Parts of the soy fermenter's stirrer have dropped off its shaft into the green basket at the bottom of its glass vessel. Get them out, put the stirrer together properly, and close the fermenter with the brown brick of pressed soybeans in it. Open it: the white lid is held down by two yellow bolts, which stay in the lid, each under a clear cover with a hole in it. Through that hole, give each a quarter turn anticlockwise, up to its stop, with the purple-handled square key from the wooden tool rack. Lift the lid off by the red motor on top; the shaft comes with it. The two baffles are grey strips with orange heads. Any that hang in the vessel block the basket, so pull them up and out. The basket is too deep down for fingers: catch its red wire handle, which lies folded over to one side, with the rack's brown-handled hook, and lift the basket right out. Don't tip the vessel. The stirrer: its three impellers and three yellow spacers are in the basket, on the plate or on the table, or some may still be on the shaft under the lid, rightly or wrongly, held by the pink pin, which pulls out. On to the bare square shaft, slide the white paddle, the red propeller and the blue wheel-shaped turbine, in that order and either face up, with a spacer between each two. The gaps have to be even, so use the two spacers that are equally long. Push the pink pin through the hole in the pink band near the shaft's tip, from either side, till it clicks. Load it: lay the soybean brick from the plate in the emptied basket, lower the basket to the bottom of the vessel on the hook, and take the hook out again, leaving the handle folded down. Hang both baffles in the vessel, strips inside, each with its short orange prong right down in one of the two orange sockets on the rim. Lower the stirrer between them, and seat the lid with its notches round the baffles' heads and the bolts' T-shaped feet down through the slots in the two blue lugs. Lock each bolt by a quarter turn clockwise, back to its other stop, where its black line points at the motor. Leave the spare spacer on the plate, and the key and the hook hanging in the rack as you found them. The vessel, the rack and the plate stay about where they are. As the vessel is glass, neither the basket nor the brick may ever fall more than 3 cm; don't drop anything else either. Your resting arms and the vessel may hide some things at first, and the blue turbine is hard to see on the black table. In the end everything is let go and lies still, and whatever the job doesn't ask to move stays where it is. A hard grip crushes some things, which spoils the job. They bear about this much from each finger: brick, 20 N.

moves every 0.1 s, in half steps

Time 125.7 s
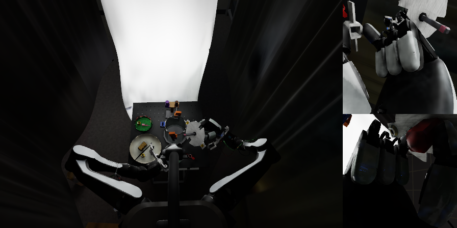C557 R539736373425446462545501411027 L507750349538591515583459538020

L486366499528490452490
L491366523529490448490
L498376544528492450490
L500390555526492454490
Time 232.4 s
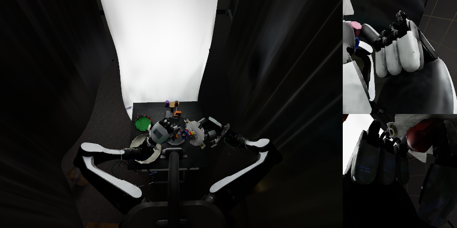C557 R539736373422455457546504411026 L511724374595530510527406521010

L495500507
L498500504
L498500504
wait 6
L500498497
L502496496500500497494
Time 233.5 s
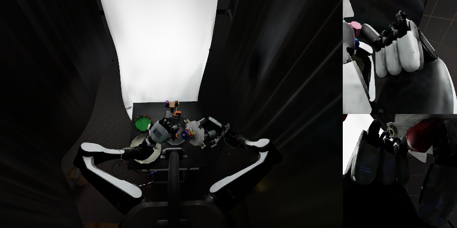C557 R539735373422454457546505411026 L511724375595530511528406520010

L502498493
L503500492
L505500490
L506500489
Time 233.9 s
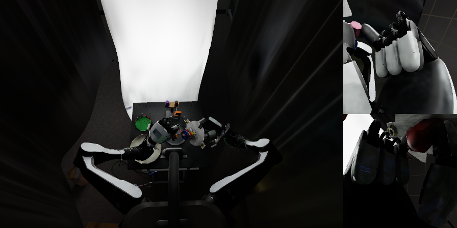C557 R539735373422454457546505411026 L510723375595529512527406519010

L505500493
L503502495
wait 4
L498500504
L495498510
L492498512
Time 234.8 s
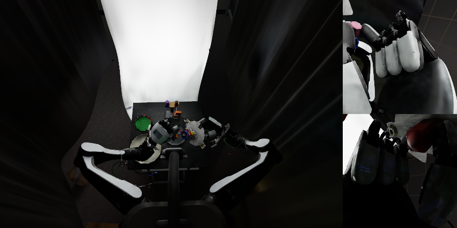C557 R539735373422454457546505412026 L511723374595529511526406520010

L491500514
L494500511
L495498507
L497498503
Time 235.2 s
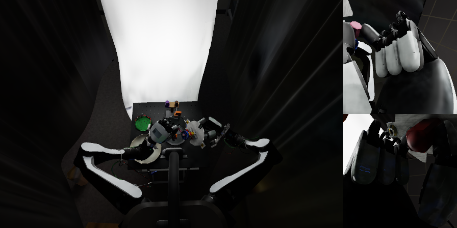C557 R539736373422454457546504411026 L510724375595529511526406521010

hold
L502498499
L505498496
L505498493
L505500493
L505500493
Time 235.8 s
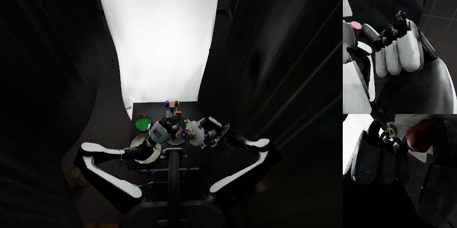C557 R539735373422454457546504411026 L511723374595529512526406520010

L506500492
L503500495
hold
hold
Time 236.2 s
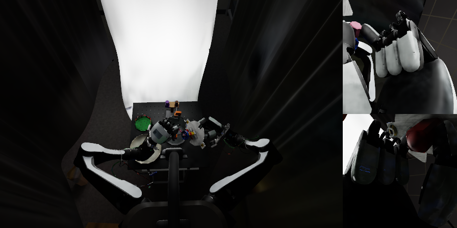C557 R539735373422454457546505412026 L511723374595529512527406520010

hold
L502500496
L505500493
L506500492
L505500490
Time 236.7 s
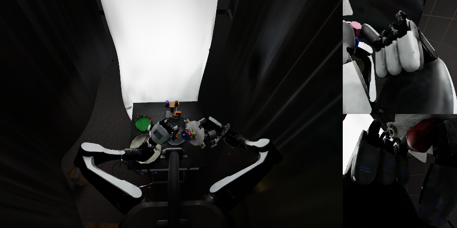C557 R539735373422454457546505411026 L511723374595529513527406520010

L506500492
L505500493
L505500496
L505500496
L505498496
L503500497
L502500496
hold
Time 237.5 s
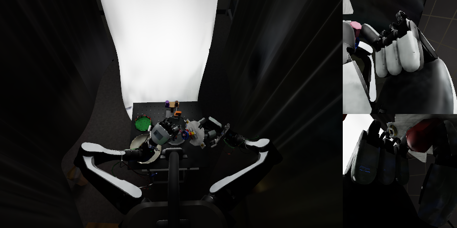C557 R539735373422454457546505412026 L512723373595529512527406520010

hold
hold
hold
L503500495
L505500490
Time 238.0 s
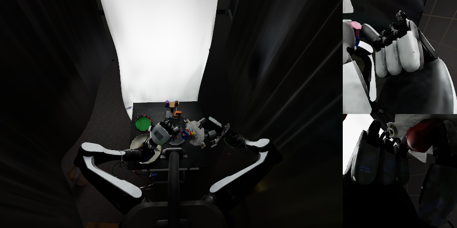C557 R539735373422454457546505412026 L512723372595530512527406520010

L509500486
L511500485
L508500491
L505500493
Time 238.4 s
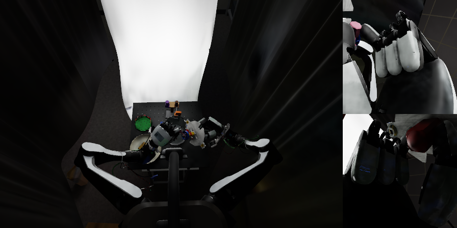C557 R539735373423454456547505412026 L513723371595529513526406520010

L503502495
L505502496
L505500496
L505500496
L502502496
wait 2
L503500495
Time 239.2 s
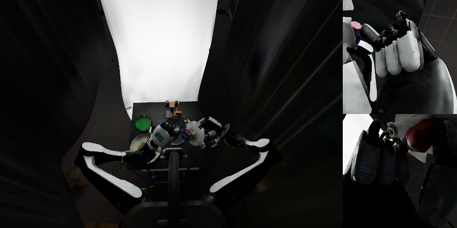C557 R539735373423454456547505412026 L513723370595529513526406520010

L506500492
L506500492
L505500493
L503502495
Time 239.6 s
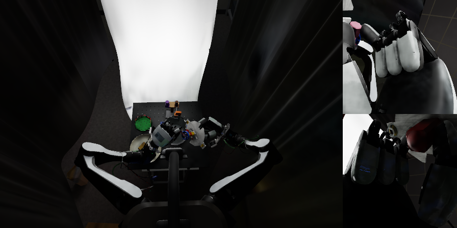C557 R539735373423454456547505412026 L513723370595529514526405520010

L505502496
L505502496
L505502496
L505502496
L505500496
L503500497
L502502496
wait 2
L502500499500500500526
L502500499500500500526
L502500499500500500517
R500496494 L492500509500496500511
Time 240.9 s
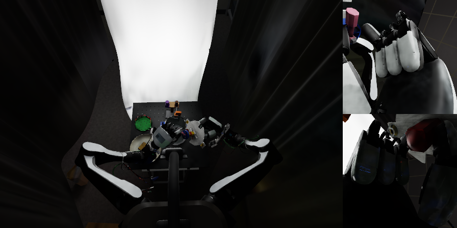C557 R539736374421455458545504411026 L515723368595529512526405519022

R500496494 L494500508500496500508
R500496494 L495500507500496500506
R502496496 L495502507500498500505
R502498496 L495502507500498500505
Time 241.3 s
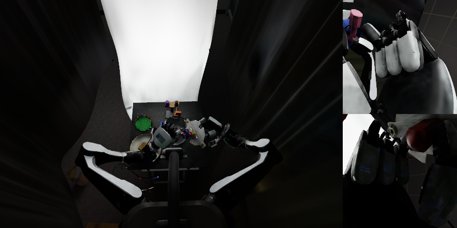C557 R540735374422454457546505411026 L515723368595529511526406520025

L495500507501496502505
L479492503
L462488499
L452486499
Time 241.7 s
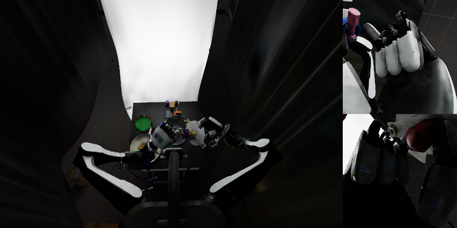C557 R540735373422454457546505411026 L512722367595529510526406520025

L448484501
L464490502
L481494506
L493496504
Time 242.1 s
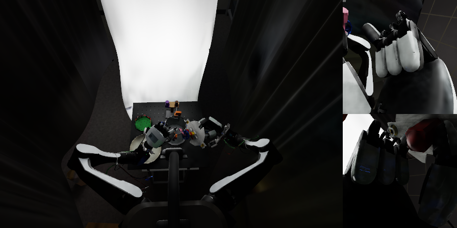C557 R540735373422454457546504411026 L506721368595529512527406520025

hold
hold
R511500504484506506490 L478514506507508515512
R522500510466512513490 L458530510515518529512
R535504512450522522490 L427550529525520547510
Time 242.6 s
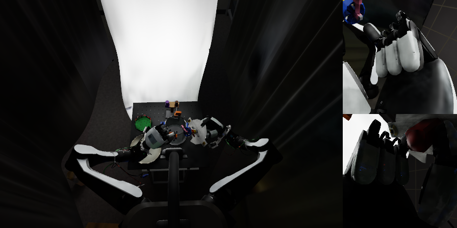C557 R542734375424442470541494409026 L504724365592539501539408510031

R540508513441526527490 L403560544533520556507
R543510510438530532490 L396566548537522561505
R542510509439532534490 L393568550537522561505
R541510507443532538490 L397576549535522559505
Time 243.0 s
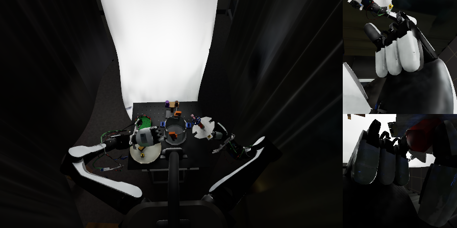C557 R551735379440421514526464410026 L487740369567574495572434479033

R541508507447532543490 L403582547533524556500
R539508508453534549490 L412590542532526552500
R536506505457536551490 L424598537529526549500
R532506504461536555490 L434600531527526546500
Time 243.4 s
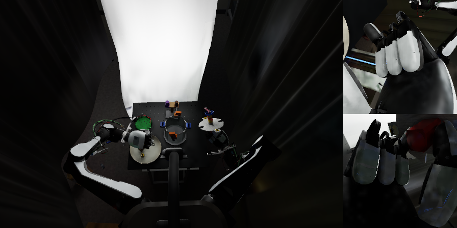C557 R560736382473417548521446418026 L470757374537593502583468455033

R530506504466534559490 L441596527524524543500
R526504506471534562490 L456578522519520534500
R526502509476534563490 L466564519515516527500
R522500510481534567490 L485534510507508515500
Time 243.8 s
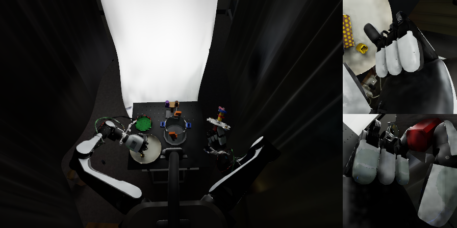C557 R569737384530432567526439425026 L459774378511598513579500439033

R520498511485534568490 L498512504
R516496512492532570490 L504500502
R513494512496532569490
R510492515499530569490
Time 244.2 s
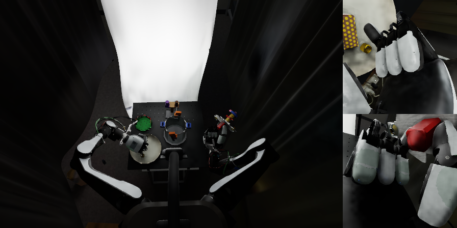C557 R576739386573463557534448422026 L459775378510599514579501438033

R510492518502530570490
R507488520508532570490
R507486520511532570490
R504484523512530569490
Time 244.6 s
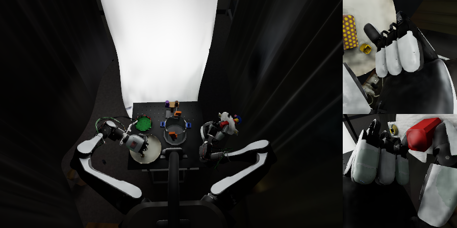C557 R580739389594504535534467412026 L459775378510599514579501438033

R505484524514532568490
R504482526516534568490
R505480527518534566490
R507480526518536564490
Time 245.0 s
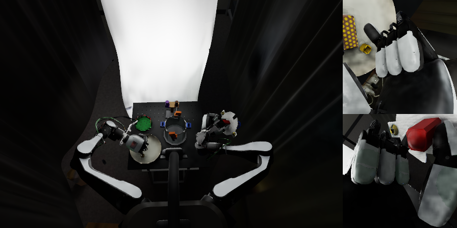C557 R582740391587548513521488403026 L459775378510599514579501438033

R509480526518538564490
R511480528518538564490
R512478529518540564490
R515478527518542564490
